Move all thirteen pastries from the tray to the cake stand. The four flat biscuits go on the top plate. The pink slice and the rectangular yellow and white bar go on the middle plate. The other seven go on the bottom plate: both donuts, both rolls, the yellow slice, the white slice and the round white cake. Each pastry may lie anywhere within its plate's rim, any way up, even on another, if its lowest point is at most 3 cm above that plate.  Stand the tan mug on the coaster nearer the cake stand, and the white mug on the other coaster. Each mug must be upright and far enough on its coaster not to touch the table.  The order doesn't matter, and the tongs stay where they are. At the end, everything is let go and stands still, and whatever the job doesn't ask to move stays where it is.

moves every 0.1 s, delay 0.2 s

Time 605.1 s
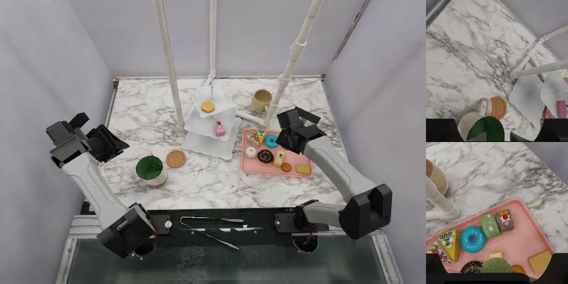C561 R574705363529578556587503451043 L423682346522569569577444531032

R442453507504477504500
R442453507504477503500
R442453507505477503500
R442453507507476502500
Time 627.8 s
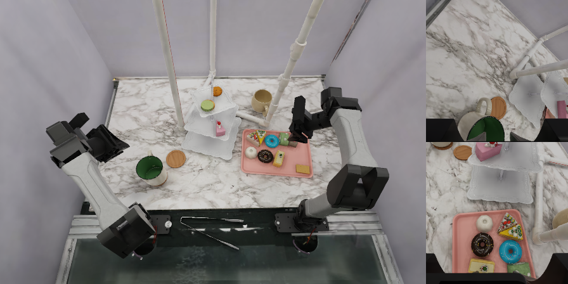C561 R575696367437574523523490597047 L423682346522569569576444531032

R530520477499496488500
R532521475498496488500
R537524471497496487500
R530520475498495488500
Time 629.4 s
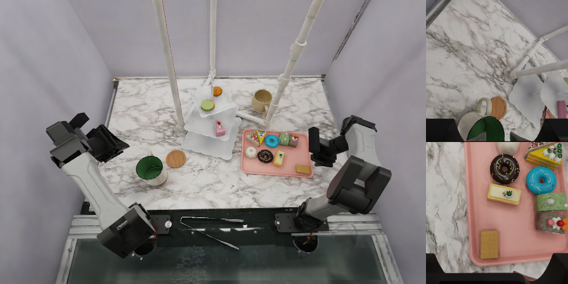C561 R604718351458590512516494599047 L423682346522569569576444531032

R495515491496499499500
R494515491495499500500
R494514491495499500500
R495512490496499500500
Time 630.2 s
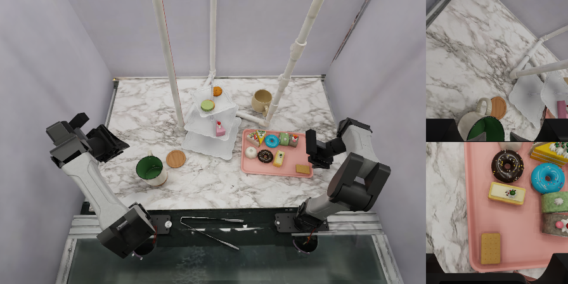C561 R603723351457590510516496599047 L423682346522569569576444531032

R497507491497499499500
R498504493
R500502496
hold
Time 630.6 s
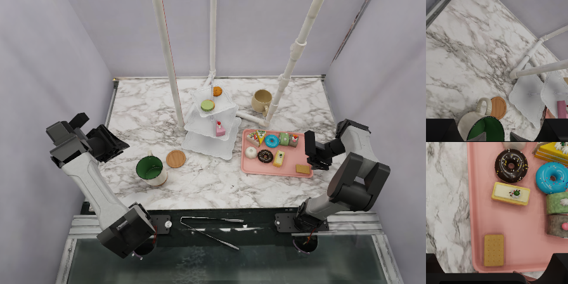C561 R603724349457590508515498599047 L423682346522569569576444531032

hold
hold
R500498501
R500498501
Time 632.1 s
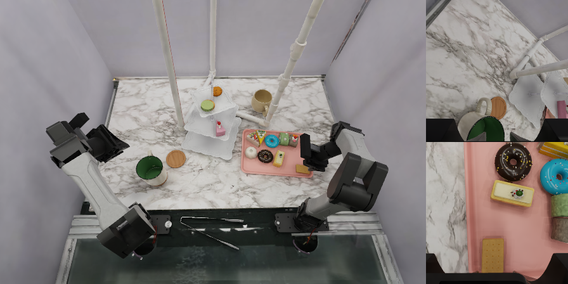C561 R601729350459591509515496599047 L423682346522569569576444531032

R491517497497501504500
R492515497497501504500
R492514497497500503500
R492514498497500504500
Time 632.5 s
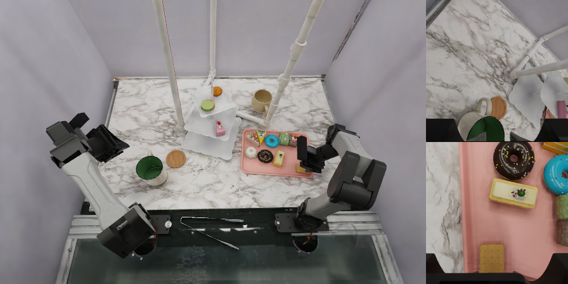C561 R600734351460591510515496599047 L423682346522569569576444531032

R492514497497500504500
R494511497497501503500
R495509496497501503500
R496507497497501503500
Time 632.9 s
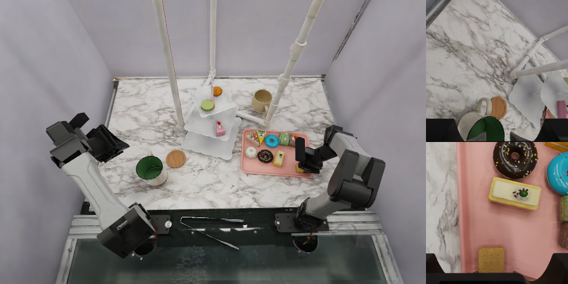C561 R599736351460591510515496599047 L423682346522569569576444531032

R496507496497500503500
R496507496497500503500
R496507496497500503500
R496507496497500503500
R496507496497500503500
R496506496497500502500
R496506497497500502500
R496506497497500502500
R496506497497500502500
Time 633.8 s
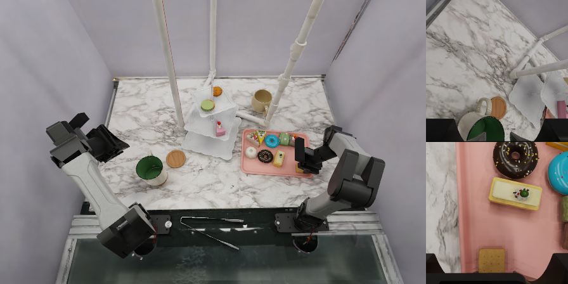C561 R599737351460591510515496599047 L423682346522569569576444531032

R497505497
hold
hold
hold
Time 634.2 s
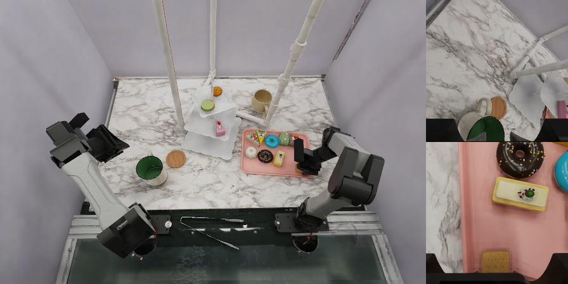C561 R598739350459591507515499599047 L423682346522569569576444531032

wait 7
R499499501501500501495
R499499501501500501495
R505490508505500499490
R512480515509500496490
R513475514509500495490
R514470513508499495490
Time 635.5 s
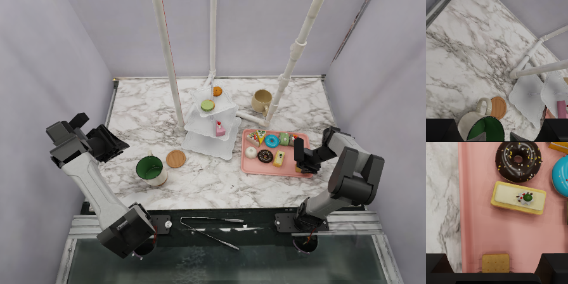C561 R597738350456590508516499599036 L423682346522569569576444531032

R512464508505500496495
R512460505504500496495
R497451508505505498495
R482445511505509500505
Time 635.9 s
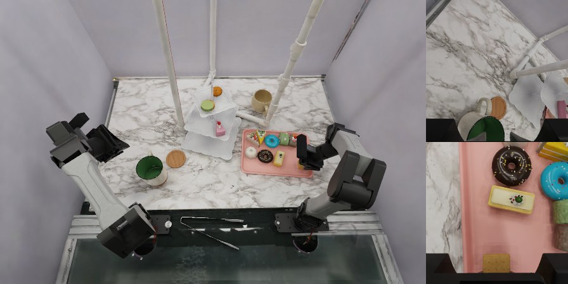C561 R598731351457590510516497599034 L423682346522569569576444531032

R466444517506514502500
R456446521507518503500
R454449519506522504500
R457450518505524503500
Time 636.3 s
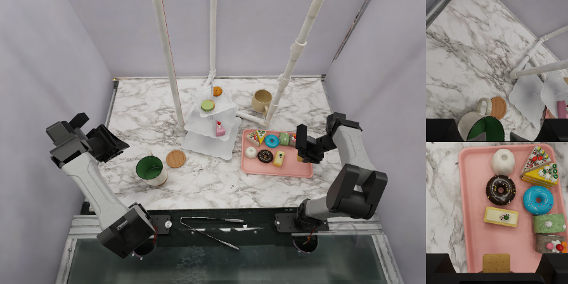C561 R591716354456588516522493597034 L423682346522569569576444531032

R458449518505525504500
R458448519505526505500
R464455518504525504500
R470462517502523504500
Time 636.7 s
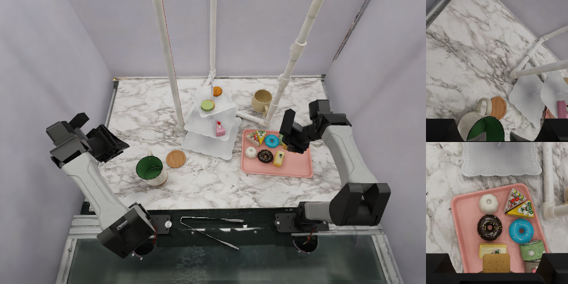C561 R573703360454585528537489592034 L423682346522569569576444531032

R476469516501522503500
R471465521503522504500
R464460524504522505500
R459453525506523507500
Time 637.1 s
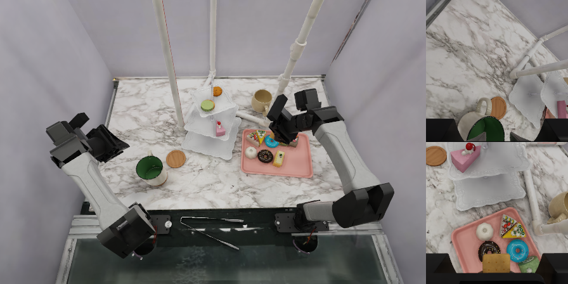C561 R560692365454581537552491585034 L423682346522569569576444531032

R458451526507524508500
R460453525506524508500
R461454525505524509500
R461455526505524509500
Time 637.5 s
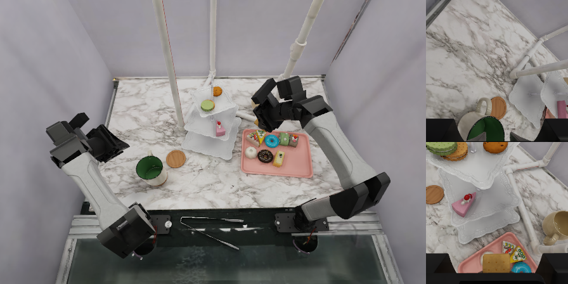C561 R543678371453575547565492576034 L423682346522569569576444531032

R461454526505523510500
R462456524504522510500
R463458523504521510500
R471479523503518507500
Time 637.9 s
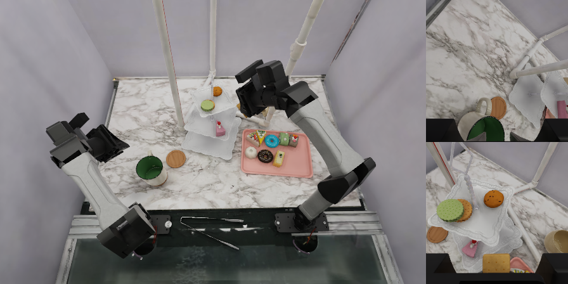C561 R527665379454568557576498564034 L423682346522569569576444531032

R480498521503514504500
R488511520502511501500
R491511518502508500500
R496511512501506499500
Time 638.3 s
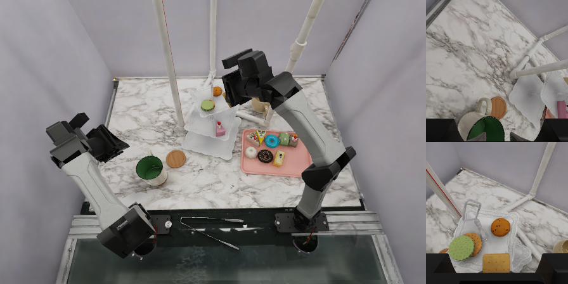C561 R515659384455563564583504555034 L423682346522569569576444531032

R498513509500505498500
R499514508500504497500
R499514508500503497500
R500515507500503497500
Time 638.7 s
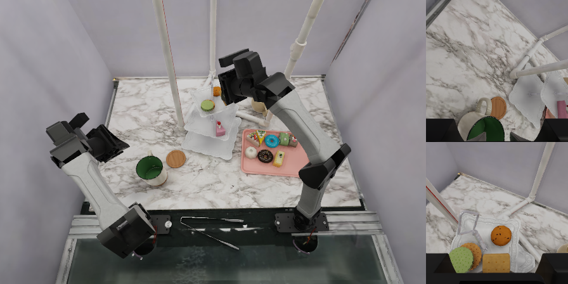C561 R512661387456561565585505553034 L423682346522569569576444531032

R500515507501503497500
R500514507501503497500
R501512506501502497500
R501508505501502498500
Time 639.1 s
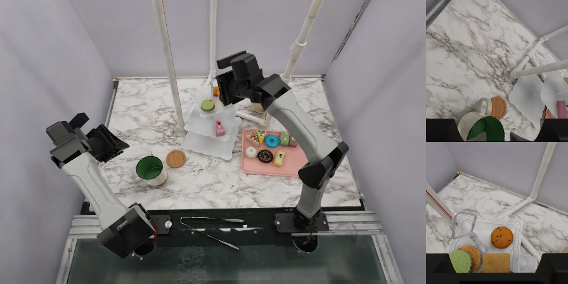C561 R511665389456562565585505553034 L423682346522569569576444531032

R502506503501502498500
R503505503501502498500
R503503502501502498500
R503502502501502498500
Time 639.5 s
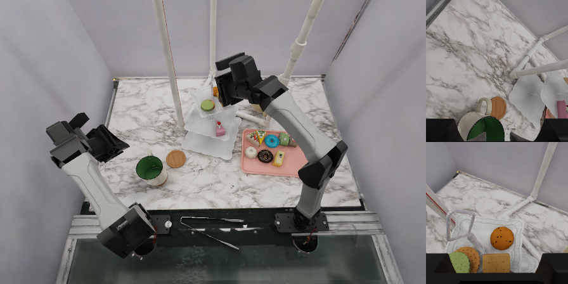C561 R510667390456562565585505553034 L423682346522569569576444531032

R504501502501503498500
R503501502501502498500
R503501502501502498500
R502501501
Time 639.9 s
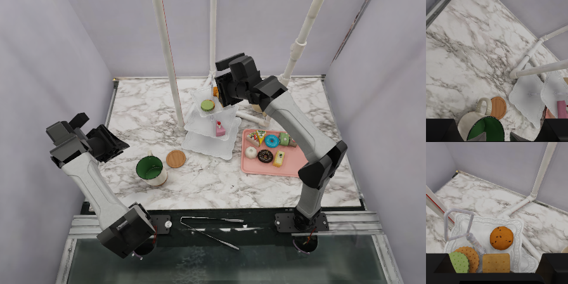C561 R511667390456562566585505552034 L423682346522569569576444531032

hold
hold
hold
hold
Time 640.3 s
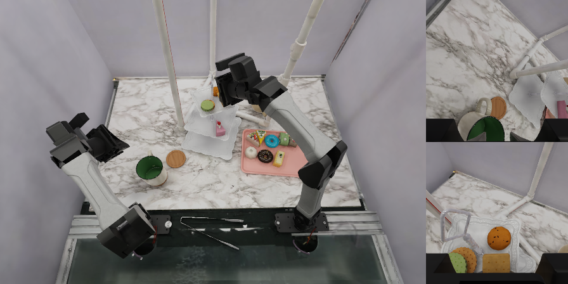C561 R511667390458562567586503551034 L423682346522569569576444531032

hold
R500501500500500500514
R500501500500500500513
R499490499501500501508
R498479499503500503500
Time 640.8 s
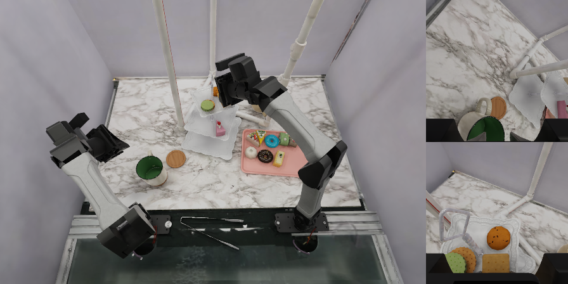C561 R511668390459562567586503551043 L423682346522569569576444531032

R500469496504500504500
R503463494505500504500
R513456483504498503500
R523449474504497503500
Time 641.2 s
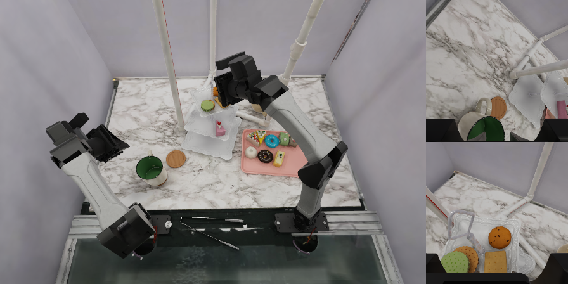C561 R511664389458561567586503551044 L423682346522569569576444531032

R524468476503495503500
R523486481504494504500
R523507483501494502500
R524524486499493500508
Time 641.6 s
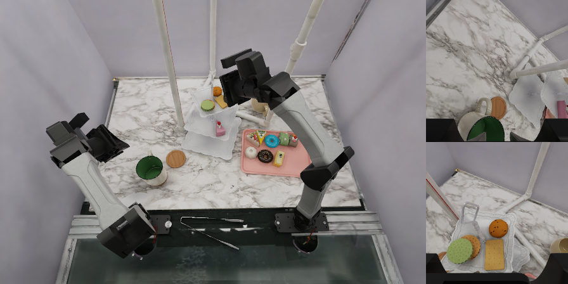C561 R516658383457562566585502553044 L423682346522569569576444531032

R522531487499492500508
R520525486500492501500
R520520485501491502504
R520518485503491503500
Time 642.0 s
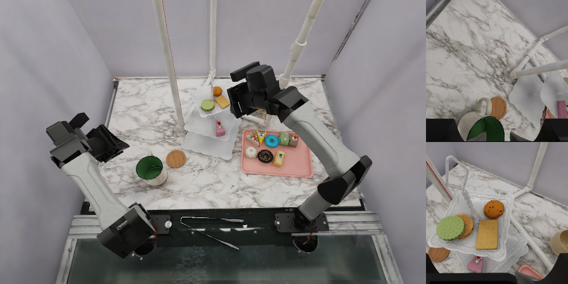C561 R523669379455564562583502556053 L423682346522569569576444531032

R521521484503491503500
R521524484502490502506
R520525485502490502506
R519526486502490502500
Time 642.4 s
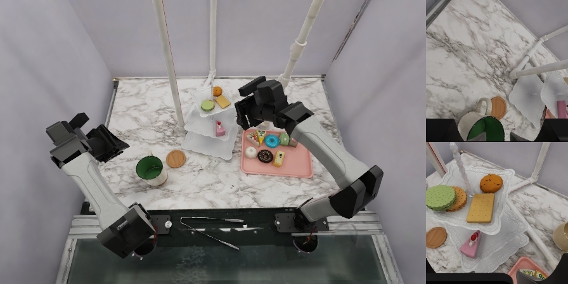C561 R530680375451564560579503561057 L423682346522569569576444531032

R519526485502490503509
R519526485502490503509
R518525485503490503505
R517525485503489503500
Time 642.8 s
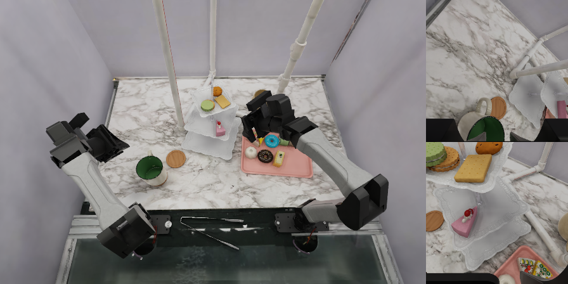C561 R536693371447564556575503566069 L423682346522569569576444531032

R518526486503489503500
R518526487504489503500
R518525486504490503500
R518525486504490502500
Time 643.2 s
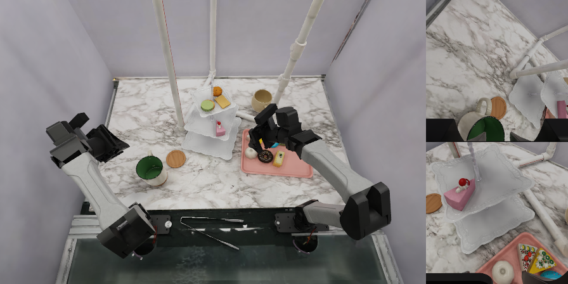C561 R543705366443564552570504571071 L423682346522569569576444531032

R516522488504491502500
R512520493504492502500
R507516497504493503500
R505513499503495503500
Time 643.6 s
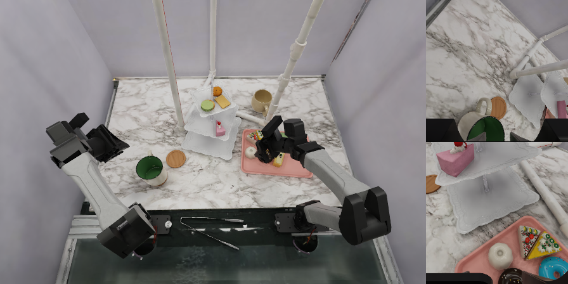C561 R550717362440564548565504576071 L423682346522569569576444531032

R503512499502496502500
R503510499501497502500
R500507501501498502500
R497505504502499502500
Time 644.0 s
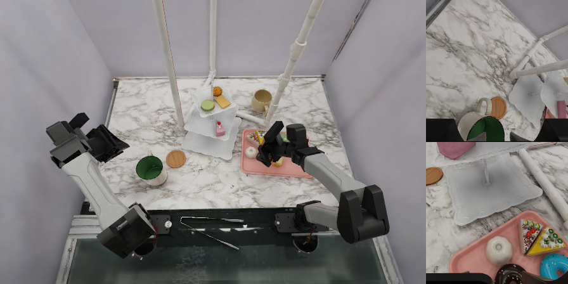C561 R552722361438562547562503578071 L423682346522569569576444531032

R495505504
R495505502501500502500
R495506502
R495506502501500502500
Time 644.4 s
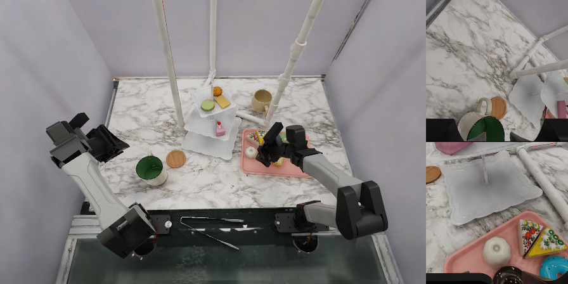C561 R551725363437560549562502578071 L423682346522569569576444531032

R497504501
R498502499
hold
hold
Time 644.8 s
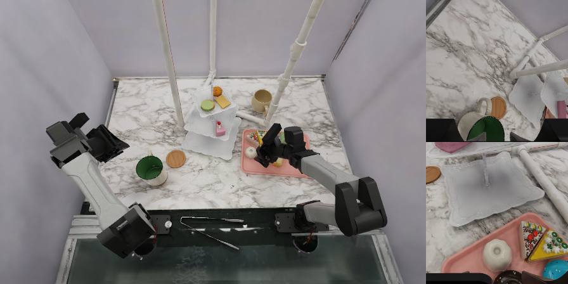C561 R550726363436559549562501579071 L423682346522569569576444531032

hold
hold
R495509506
R491516510501499501500
R491521508
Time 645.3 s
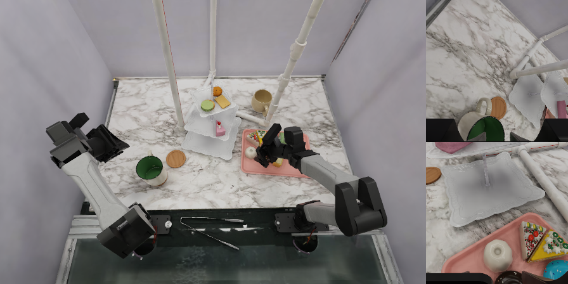C561 R550726364436558550562501579071 L423682346522569569576444531032

R492519504499499500500
R492513505
R493510505501500500500
R495509504
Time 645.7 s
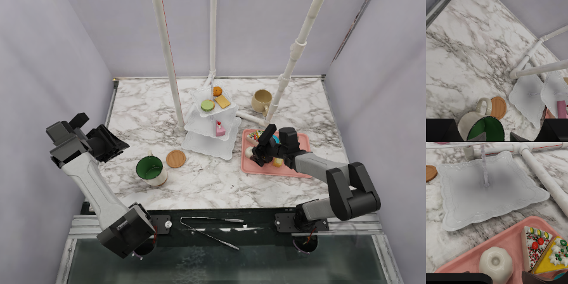C561 R546732367434557550560500580071 L423682346522569569576444531032

R496509503501501500500
R496508503
R496508503
R497507503500501501500
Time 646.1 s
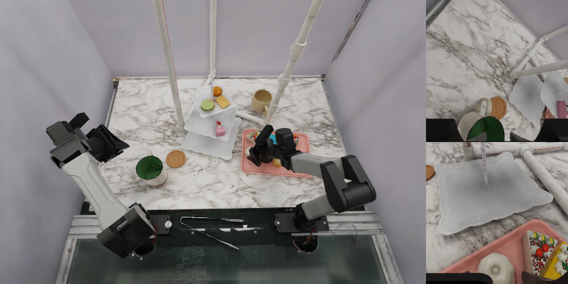C561 R544735369434555551560499580071 L423682346522569569576444531032

R498505503
R499504501
R500502500
hold
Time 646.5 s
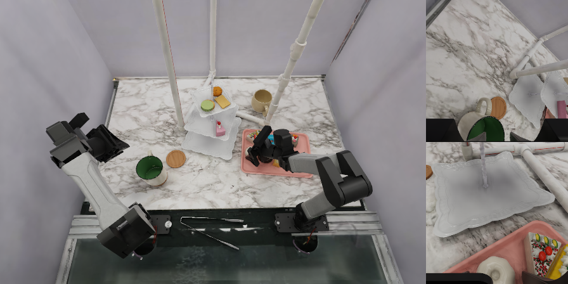C561 R543736370434554551561499580071 L423682346522569569576444531032

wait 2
R500500501500500500495
R500500500500500500495
R500500500500500500490
R500500501500500500490
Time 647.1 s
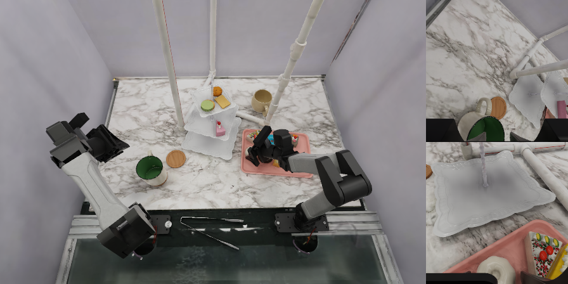C561 R543737370434555551561499579066 L423682346522569569576444531032

R500486510505500501490
R500471519510500502490
R501463517510500502490
R500456514510499502490
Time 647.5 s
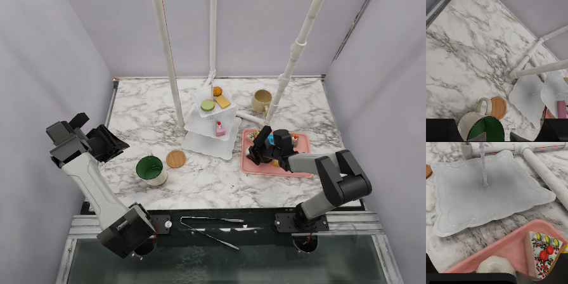C561 R543737370434555551561499579049 L423682346522569569576444531032

R505449512509501501495
R509445510508503500495
R497449508506511499495
R484454508506518499505
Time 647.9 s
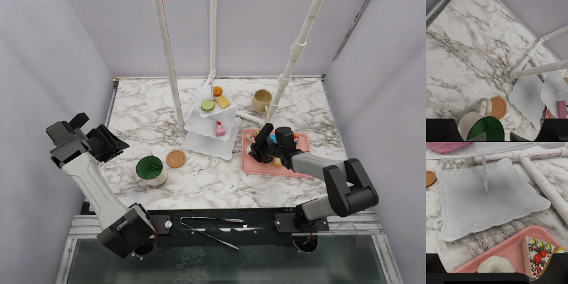C561 R543730369434554552561499579044 L423682346522569569576444531032

R473468504503524499500
R472479502500530499500
R475484504501534500500
R476485507502537501500
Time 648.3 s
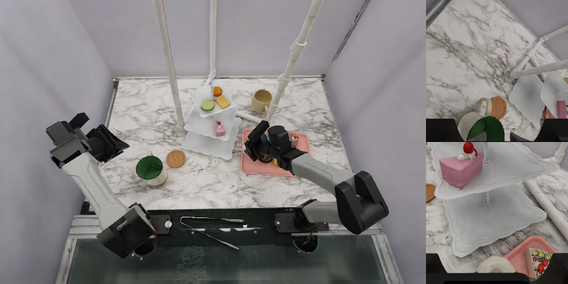C561 R536721366442556559569495572044 L423682346522569569576444531032

R478490507503538501500
R477491507505538502500
R476489507508537504500
R474487508510536505500
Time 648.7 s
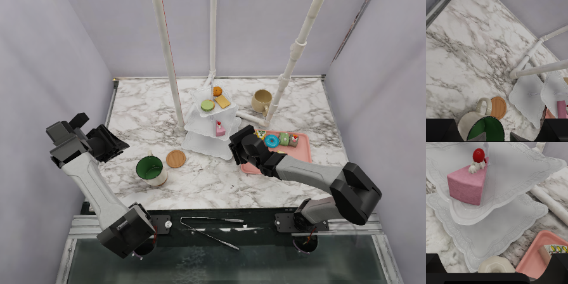C561 R525722363462559572586492551044 L423682346522569569576444531032

R472484509512534507500
R469482510515532509500
R467481511517530511500
R467482512518529511500
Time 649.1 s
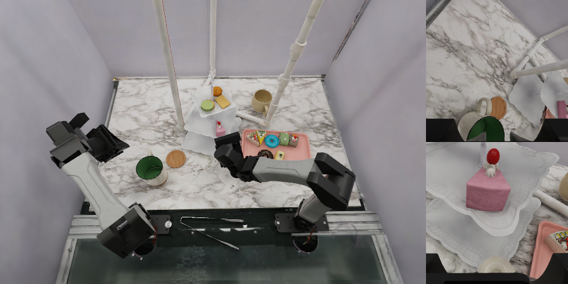C561 R515723361487555583596488523044 L423682346522569569576444531032

R466483513519528512500
R463483514520526514500
R461483515522524516500
R459484515523522518500
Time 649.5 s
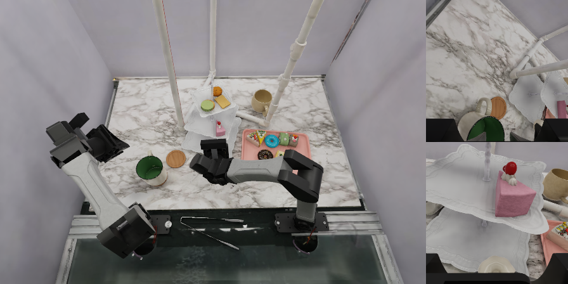C561 R505723362508542590599488497044 L423682346522569569576444531032

R466488515522518513500
R472493516521515509500
R489493525515511508500
R498493532511507512500
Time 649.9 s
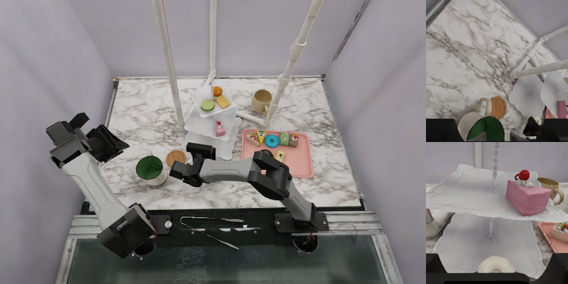C561 R496723364526526593597490476044 L423682346522569569576444531032

R505489527506504507500
R517494525501503498500
R513494522
R510493518499500499500
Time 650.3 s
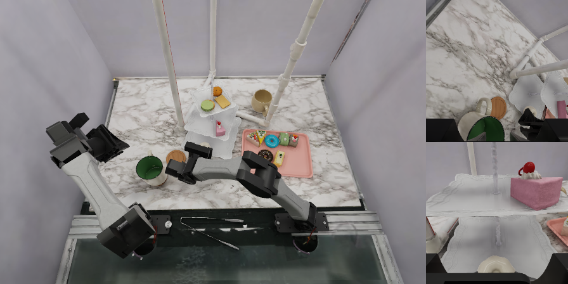C561 R493727371530519594595504469044 L423682346522569569576444531032

R509490515
R507490509498500497500
R504491504498499498500
R501493502
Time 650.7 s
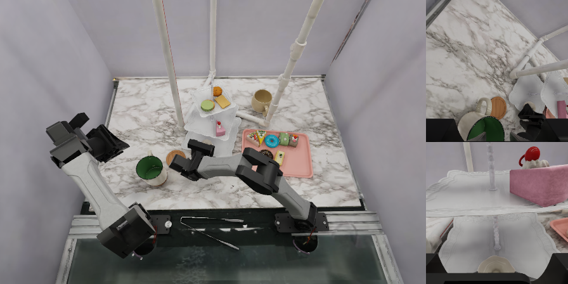C561 R495730376531518594595504468044 L423682346522569569576444531032

R501495501499499499500
R499496500
R499498500
R500498500
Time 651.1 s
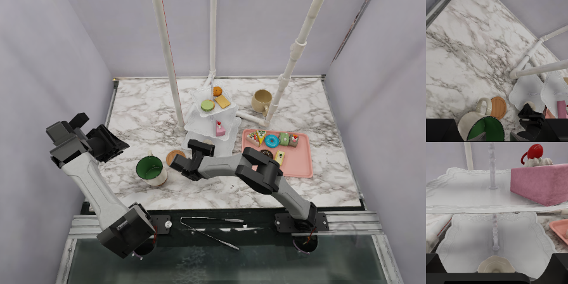C561 R495731376531518594595502469044 L423682346522569569576444531032

R500498501
R500498501
R500498501
R501498501
R501498501
R500498501
R500498501
R500498501
R500498501
R500498500
R499498500
R499498500
R499497500
R499497500
